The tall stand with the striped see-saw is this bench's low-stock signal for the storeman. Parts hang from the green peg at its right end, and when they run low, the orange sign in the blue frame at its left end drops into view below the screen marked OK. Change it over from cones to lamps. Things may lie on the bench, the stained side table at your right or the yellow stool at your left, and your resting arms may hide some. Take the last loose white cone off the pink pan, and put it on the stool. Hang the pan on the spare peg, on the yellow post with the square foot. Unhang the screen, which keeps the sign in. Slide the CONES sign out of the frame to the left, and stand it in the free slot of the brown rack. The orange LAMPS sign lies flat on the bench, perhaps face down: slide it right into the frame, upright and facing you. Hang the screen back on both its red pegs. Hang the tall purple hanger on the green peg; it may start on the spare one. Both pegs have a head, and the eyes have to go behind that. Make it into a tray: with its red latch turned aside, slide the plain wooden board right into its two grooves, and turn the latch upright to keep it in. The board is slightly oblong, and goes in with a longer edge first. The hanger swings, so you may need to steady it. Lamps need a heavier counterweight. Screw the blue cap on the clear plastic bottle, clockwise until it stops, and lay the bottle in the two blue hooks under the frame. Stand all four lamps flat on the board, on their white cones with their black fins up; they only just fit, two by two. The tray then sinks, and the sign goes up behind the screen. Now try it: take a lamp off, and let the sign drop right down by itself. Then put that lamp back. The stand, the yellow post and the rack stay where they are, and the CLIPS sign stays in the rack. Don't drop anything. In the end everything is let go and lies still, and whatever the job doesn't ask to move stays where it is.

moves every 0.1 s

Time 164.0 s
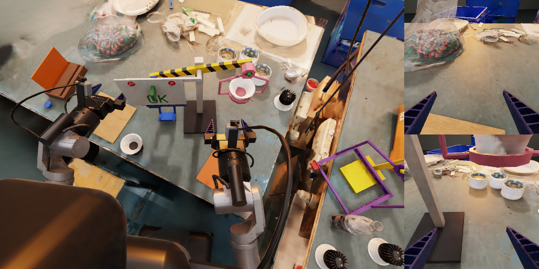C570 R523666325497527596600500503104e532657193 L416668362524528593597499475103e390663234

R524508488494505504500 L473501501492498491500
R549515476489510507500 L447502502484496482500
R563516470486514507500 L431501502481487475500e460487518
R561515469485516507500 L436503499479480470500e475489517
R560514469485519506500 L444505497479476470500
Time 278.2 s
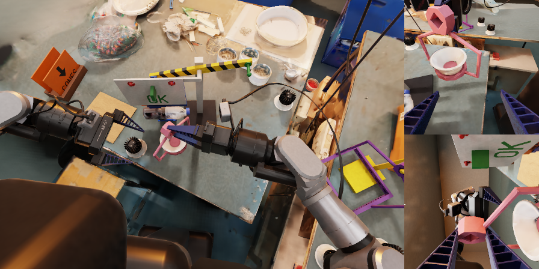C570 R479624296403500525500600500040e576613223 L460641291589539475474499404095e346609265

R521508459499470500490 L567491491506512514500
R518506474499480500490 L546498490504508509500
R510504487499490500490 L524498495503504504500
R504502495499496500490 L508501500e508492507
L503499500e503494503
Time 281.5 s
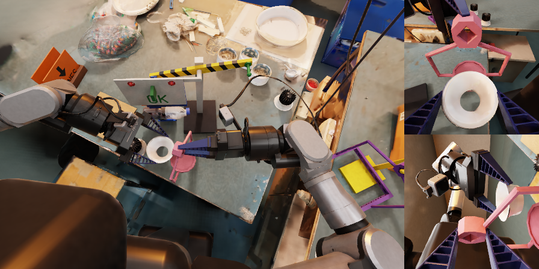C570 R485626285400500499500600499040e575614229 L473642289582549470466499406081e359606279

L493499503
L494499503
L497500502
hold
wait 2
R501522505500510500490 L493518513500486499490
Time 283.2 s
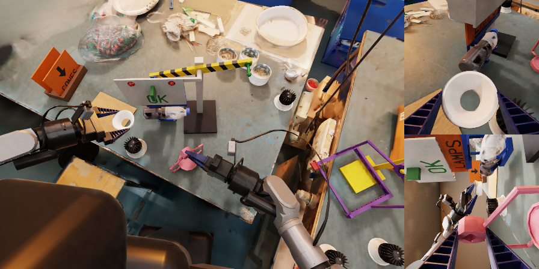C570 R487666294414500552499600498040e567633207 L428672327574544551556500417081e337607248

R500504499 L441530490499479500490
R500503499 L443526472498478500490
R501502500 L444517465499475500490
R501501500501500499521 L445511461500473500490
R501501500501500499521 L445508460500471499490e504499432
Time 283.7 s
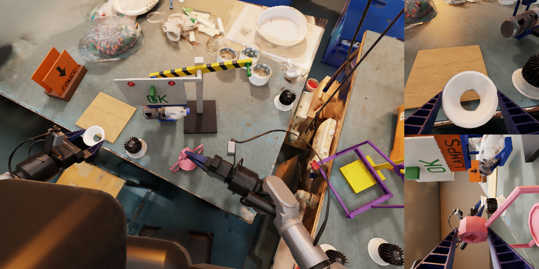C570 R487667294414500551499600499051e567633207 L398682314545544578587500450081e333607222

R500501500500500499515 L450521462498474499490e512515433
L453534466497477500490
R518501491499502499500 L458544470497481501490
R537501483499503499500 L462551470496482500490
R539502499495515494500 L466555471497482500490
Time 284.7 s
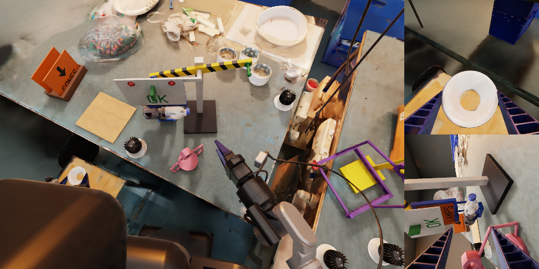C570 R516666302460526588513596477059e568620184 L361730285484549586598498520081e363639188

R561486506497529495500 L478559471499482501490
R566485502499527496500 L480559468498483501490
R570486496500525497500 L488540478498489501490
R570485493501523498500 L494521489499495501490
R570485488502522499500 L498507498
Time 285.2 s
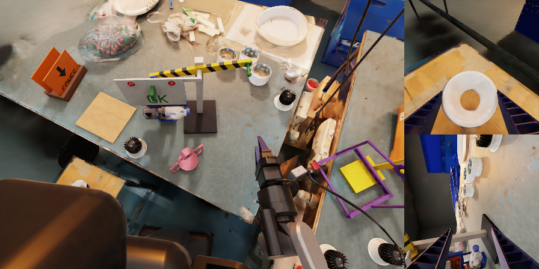C570 R550659302504528596507596472059e557621170 L353750274466550579592500540081e373650195

R569484485503521499500e474508479 L501502500
R569484482504519498500e475509482 L502499502
R570484480505519498500 L502499502
R569484477505518499500 L502500501
R568485475505517499500
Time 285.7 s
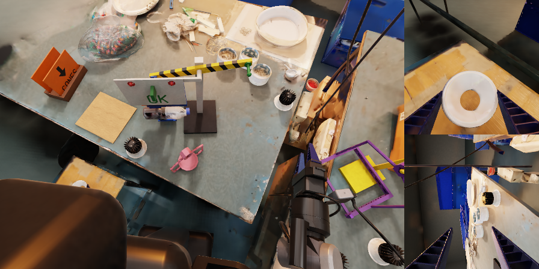C570 R584650292536520591501598478059e547624162 L354750274466550579592500540081e373651195

R567485473505515498500
R566485471506514499500
R565484469508513499500
R564484467508512499500
R562485463509510499500
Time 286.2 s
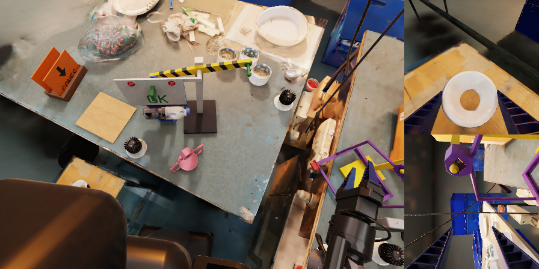C570 R617642278555508583499600491059e544627162 L354750274466550580592500540081e373651195

R561485460510508498500
R542491471507506499500
R523496483503504499500
R507498494
R503500497
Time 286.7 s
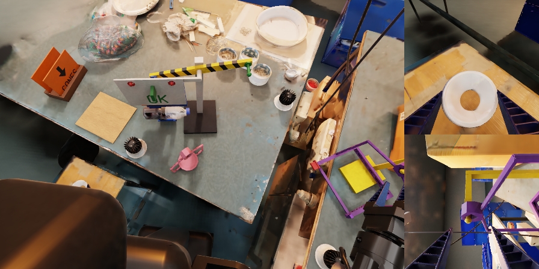C570 R631639268561500579501600499059e544628163 L354750274466550580592500540081e373651195

hold
hold
L500503500
L500506500
L500507500
L500507500
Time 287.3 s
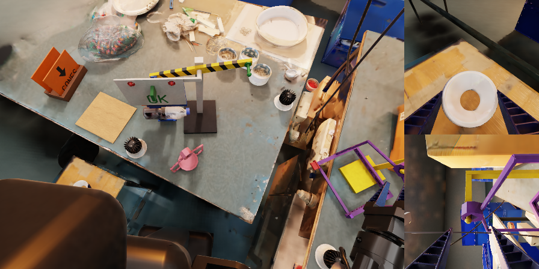C570 R631639268561500579501600499059e544628163 L354752274466550580592500540081e374652197

L500508500
L500508500
L499508500
L499507499
L500507499
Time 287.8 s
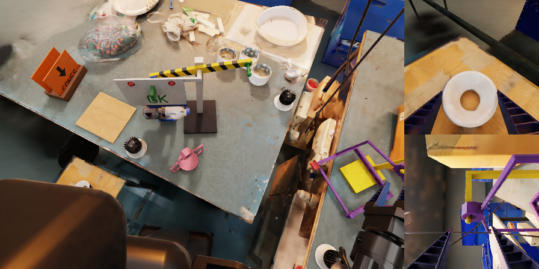C570 R631639268561500579501600499059e544628163 L354756274466550580592500540081e375655201

L500506500
L500506500
L499507500
L500505500
L500505500
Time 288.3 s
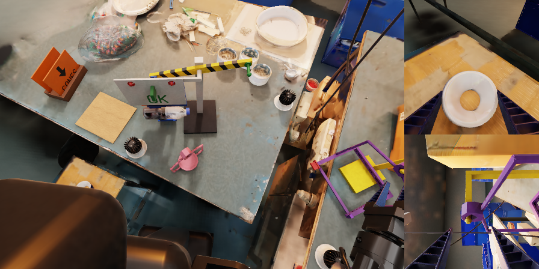C570 R631639268561500579501600499059e544628163 L354759274466550580592500540081e377657205

L500506500
L500506499
L500500500500500500490
L500500500
L500500500
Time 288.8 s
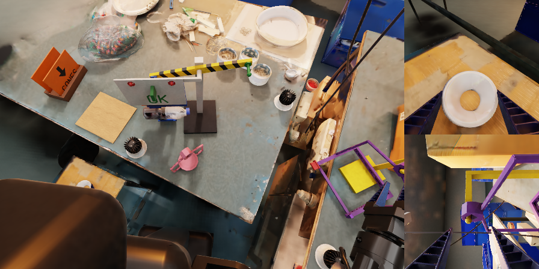C570 R631639268561500579501600499059e544628163 L354759275465548581592499540081e378658206

hold
hold
L498500498
L498500498
hold
hold
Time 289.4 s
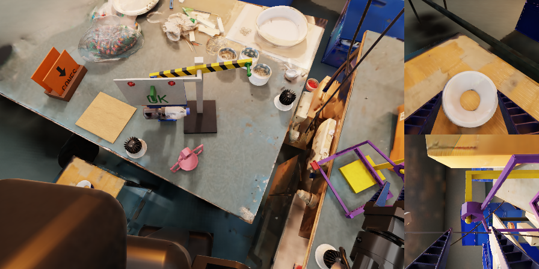C570 R631639268561500579501600499059e544628163 L354759275465548580592499540081e378657206

hold
R506499506 L500500500500500500515
R512499512 L500500500500500500515
R515499516 L500480501500500500512
R515500516500500502500 L500460502
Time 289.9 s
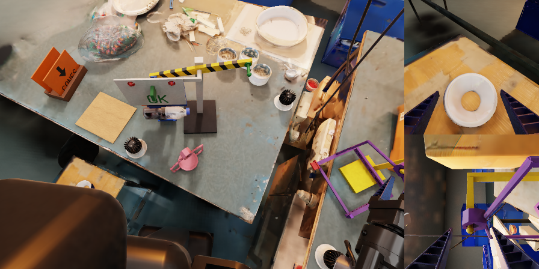C570 R636638272561500579501600500059e548629166 L353754274465549580592501539095e376655201

R512500514 L504446514499501501500
R506501508 L506464515
R506503507 L507464521499502501500
R504502505 L505475513497502501500
R502501503 L505462522498503500500e491485488
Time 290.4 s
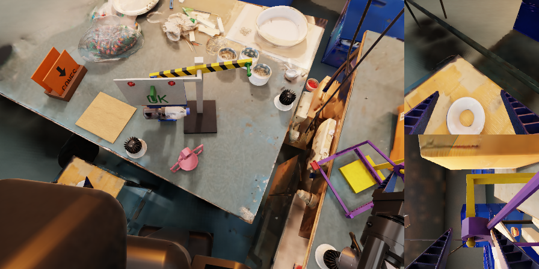C570 R639637276561500579500600500059e553628170 L355737281466553578593506536096e372645187

L504471515497503500500e487487493
L509457524498506500500
L507470515498504500500
R499501501499499500467 L509462523496505500500
R500501500500499500467 L506475514494504500500
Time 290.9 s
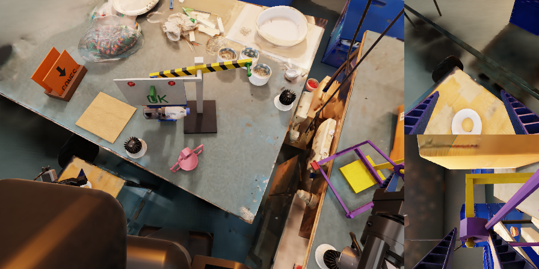C570 R639638276561501579500600499044e553628170 L357721289471559576595509529096e359636190

R500501499500500500480 L513459528494508499500
R500500500500500500488 L515450528488509500500
R499498501500500500488 L520434538487512502500
R499498501500500500488 L524437538488511502500
L525439542491511502500e477475563
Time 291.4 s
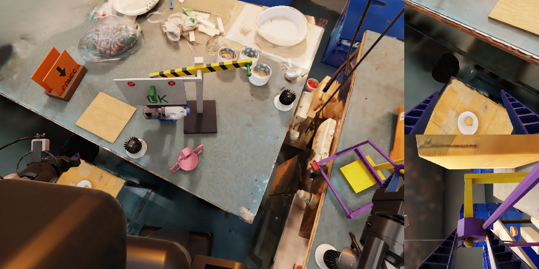C570 R639638276561501579500600499040e553628170 L365696303482576563598515510096e338620215

L529450549495511500500e491490560
L532459556498510499500
L534478560494510498500
L536491562490511498500
R500498500 L537498563489511498500
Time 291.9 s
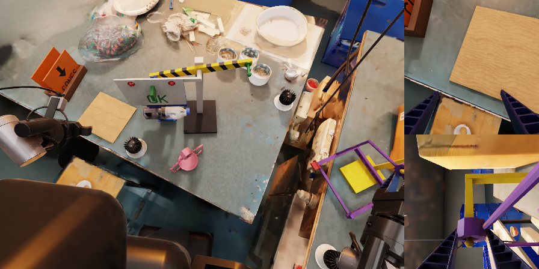C570 R639638276561501579500600499040e553628170 L383684330496585553598512487096e342620248

R500497500 L539502562488512497500
R500498500 L539505559487512497500
L538505559487512498500
L541510554486513499500
L538513547488511500500
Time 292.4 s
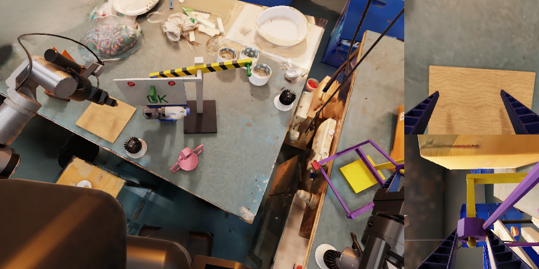C570 R639637276561501579500600499040e553628170 L404688358511595530592502461096e368622279

L525510528492507500500
L513507514495503500500
L507508508497502501500
L506504504
hold
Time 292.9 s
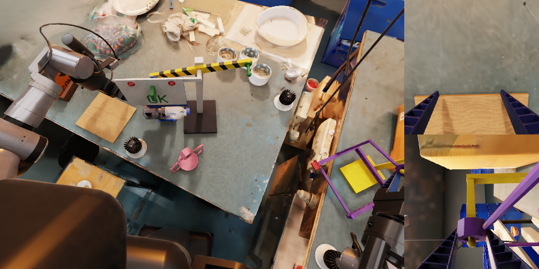C570 R639637276561501579500600499040e553628170 L411692364512596523589500455096e385618289

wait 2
R500501500
R499502499
R496502498
R493502497
R493501497
R493500497
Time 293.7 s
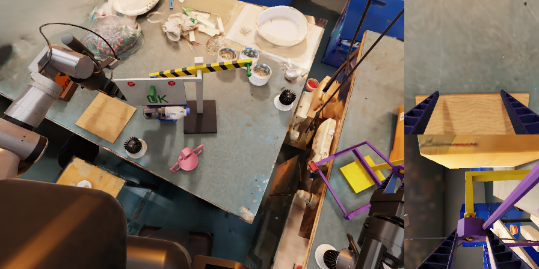C570 R636638275561501579499600499040e551628168 L410692365512597523589500455096e385618289

R493499497
R493500497
R494500496
R493500496
R493500496
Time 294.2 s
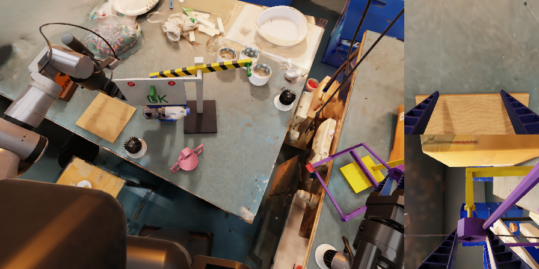C570 R633638274561501579499600499040e548629166 L410692365512597523589500455096e385618289

R493500497
R494500497
R493500497
R494500497
R497500498
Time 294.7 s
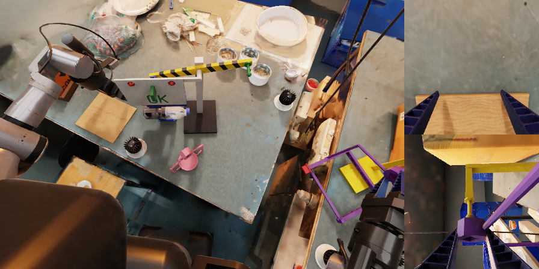C570 R630638273561501579499600499040e545629164 L410692365512597523589500455096e385618289

hold
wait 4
R479488504500498499490
R459476507500495500490
R449474522500491500490
R450479533500490500490
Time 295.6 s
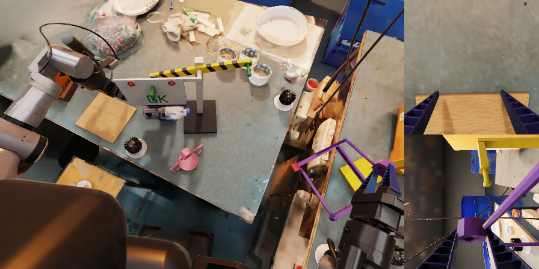C570 R615630278555501584500600499040e543625161 L411692365512597523589500455096e385618289

R449482540501489500490
R449482539501489501490
R448482539500488501490
R447482539500487500490
R446484537501485500490
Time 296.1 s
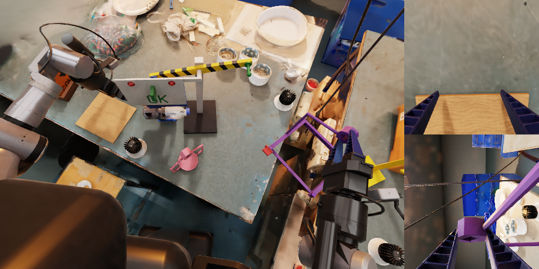C570 R590621297537501593501600499040e551623165 L411692365512597523589500455096e385618289

R445486536501483501490
R444489534500481501490
R442490532500479500490
R442493530500477500490
R442494528500476501490
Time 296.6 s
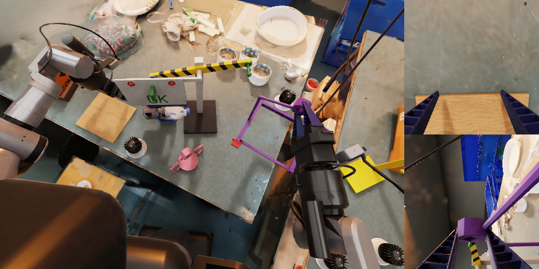C570 R560616313500500600501600500040e565614176 L411692365512597523589500455096e385618289

R444496527500474501490
R444497527500473500490
R450499525500473500490
R454500522499472501490
R472501515499481501490e514468545
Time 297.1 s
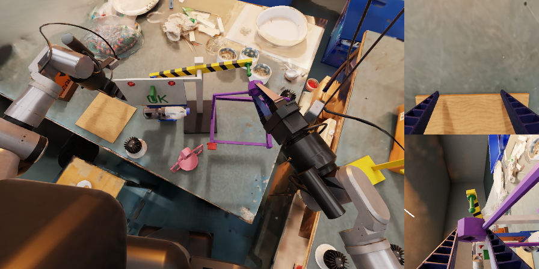C570 R533614324454500589500600500040e578601198 L411692365512597523589500455096e385618289

R486501510500489500490e507477529
R495503504499495500490
R500501502
hold
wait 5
R501500502
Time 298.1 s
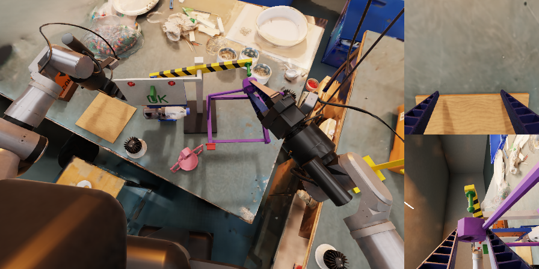C570 R531615326448500585500600499040e579596205 L411692365512597523589500455096e385618289

R502501503
R501501505
R500501507
R500500508
R501500508
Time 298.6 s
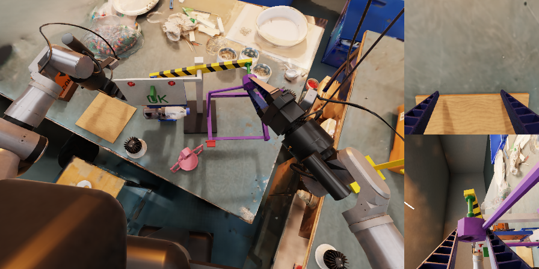C570 R531615329447500585499600499040e579596208 L411692365512597523589500455096e385618289

R501500508
R500501508
R500501508
R500500508
R501500508
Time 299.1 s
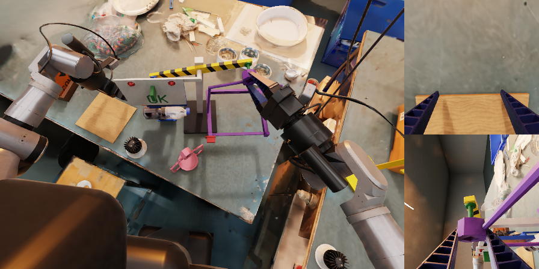C570 R531615333447500585500600499040e580597211 L411692365512597523589500455096e385618289

R501501508
R501501508
R500500507
R500500507
R500501508
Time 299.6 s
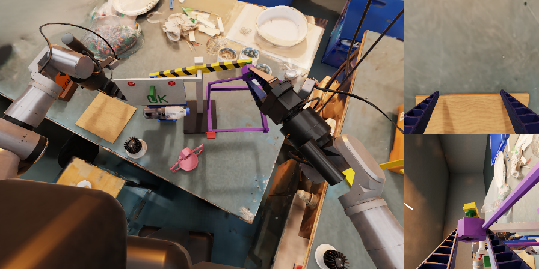C570 R531615337447500585500600499040e580598214 L411692365512597523589500455096e385618289

R501501508
R501500508
R500500506
R500503503
R500507501
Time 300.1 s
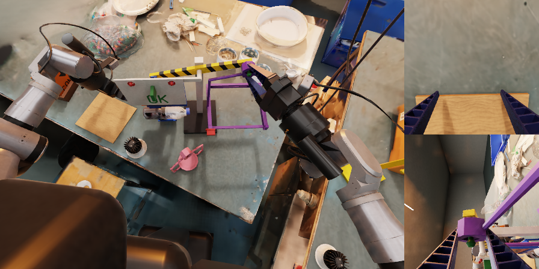C570 R531615339448500585499600499040e579599217 L410692365512597523589500455096e385618289

R500505500
hold
hold
hold
L501507498
L501514497499500501500
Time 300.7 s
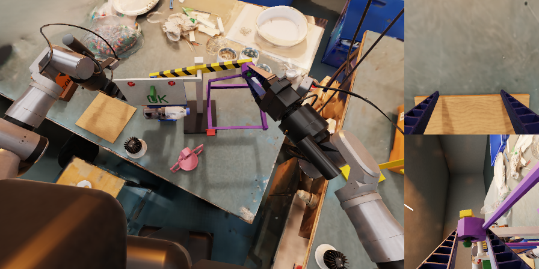C570 R531616339448500585500600499040e579600217 L411693364511597523589500455096e385619289

L501514497
L500508499
L499503500
L499502499
L495501491
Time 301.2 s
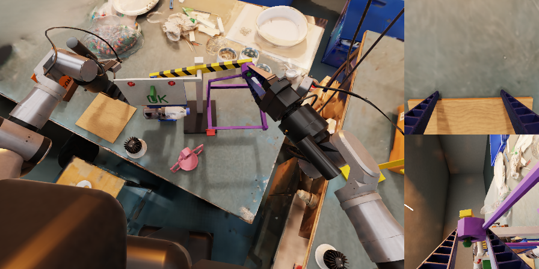C570 R531616339448500585500600499040e579600217 L411695364511597523589500455096e385620288

L491501483
L488502480
L490503480
L490504479
L489504478
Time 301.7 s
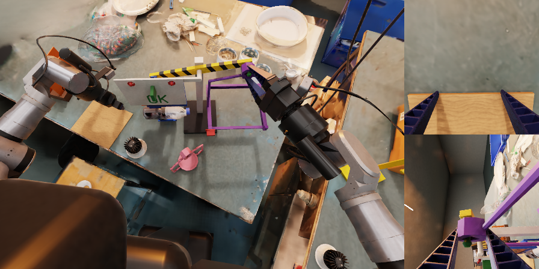C570 R531616339448500585500600499040e579600217 L406695355511597524589501455096e374624282

L492504485
L493505486
L492505484
L491504484
L494503489
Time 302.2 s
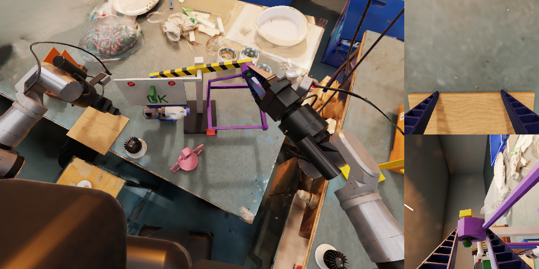C570 R531616339448500585500600499040e579600217 L403695350511596524589501455096e367625278

L494503490
L494503490
L494502490
L495502490
L495501490
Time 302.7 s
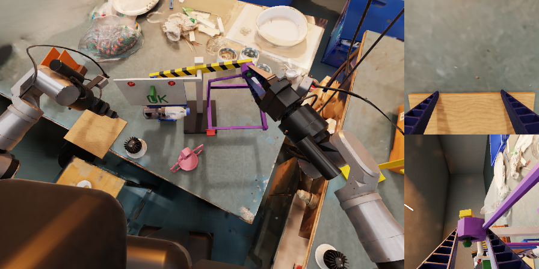C570 R531616339448500585500600499040e579600217 L402695346511597523589501455096e364625276

L495503491
L497503494
L498503497
L498503497
L498503497
L500500500
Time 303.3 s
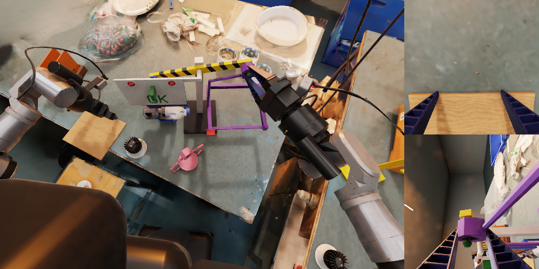C570 R531616339448500585500600499040e579600217 L401695345511597523589500455096e363626275

hold
hold
hold
hold
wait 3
R500500500500501500523 L502489495501495496500
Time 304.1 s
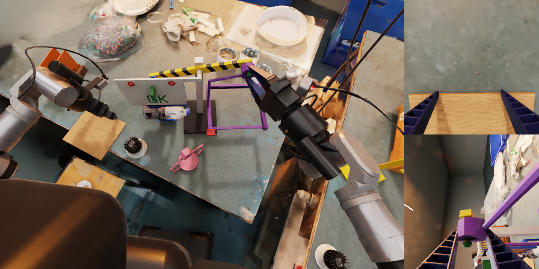C570 R531616339448500585500600499043e579600216 L401695345512597523590499457096e362625273

R500500500500501500523 L504477491500490492500
R508501482500500501516 L504472472499478485500
R516504465 L506472455497467478500
R489514467498504499500 L507475443495465477500
R458522476497506498500 L510475443494466478500
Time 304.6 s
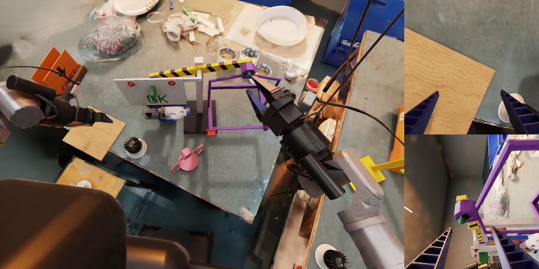C570 R530620329452501588501600499062e579600207 L405682325530591527594467507096e349627256

R444532474492505494500 L514478441491467478500
R448539474488505489500 L516481441489467478500
R453543470489498490500 L516495441487467478500e498523433
R455545467491491493500 L515508441485467477500e510528422
R461548465494487496500 L505528456491468480500
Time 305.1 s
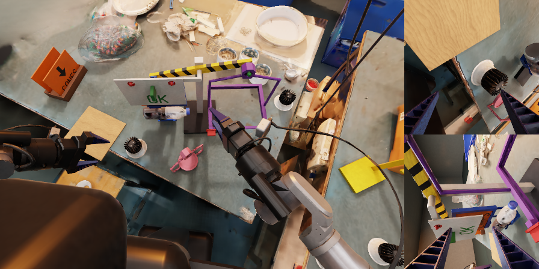C570 R506640315451522584515597484062e577609201 L413680297548582533552444564096e347636221

R462546462497484499500 L494542471497469484500
R478551459500482503500 L492534483507473488460
R492555458502480506500 L492522492515476492460
R500549459505479510500 L486510494520478497460
R498537460507478513500 L477506492520479501462
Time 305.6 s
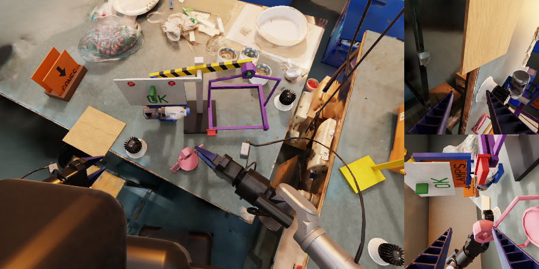C570 R496662293421509561508600496062e576614205 L407691292538561570512422561045e370638181

R498523475505485510500e493525518 L471505494520480504474
R499512490503493505500e495514513 L469506498521481505489
R499503498501497502500 L472509502522483503500
R500502499 L475512505524486502500
L483512507529491500500e447515551
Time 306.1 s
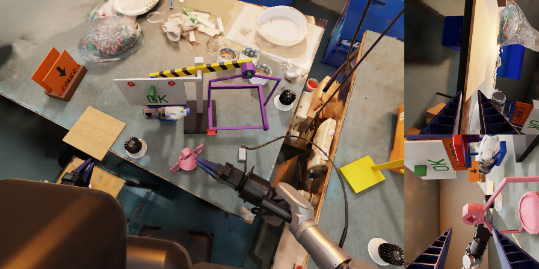C570 R495666288415500552500600500062e574621210 L395692294511531595502405531026e367631177

L489510507534496499500e470535559
L497506505528501499500e487534548
L503504503519504499500e497526534
L502504501507503500500
hold
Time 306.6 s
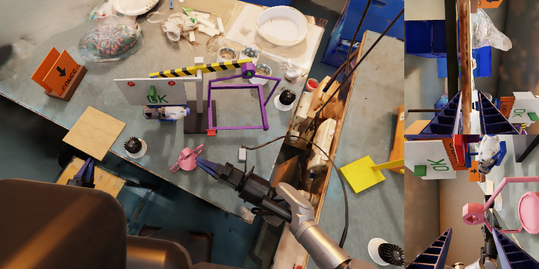C570 R495666288415500552500600499062e574621210 L393695296511500599500400500026e361642193

hold
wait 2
R487500508 L501499509
R475500517501500501500 L503499518
R475497515 L503498523
R483498510 L503498523
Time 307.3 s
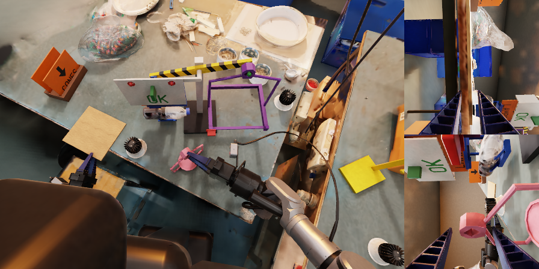C570 R488667293415500552500600500062e572625213 L394695303512500599501400500026e362644196

R491499505 L502498520
R495498501 L502498516
L500500509
L500500503
R499499500500500500465 L499500500500500500474
